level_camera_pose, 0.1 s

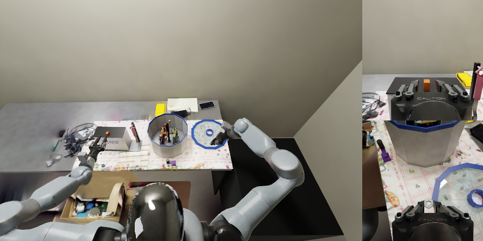R 202 1024 633, -48 86 17, 33 0 94, 21. L -534 924 627, 4 20 98, 100 0 -4, 39. Camera 1164, -1 77 64, 100 2 0
R550756408452586517533500594021 L366731407504520598600500496039

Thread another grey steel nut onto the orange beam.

R540746418452586516531499595000 L366731407504520598600500496040
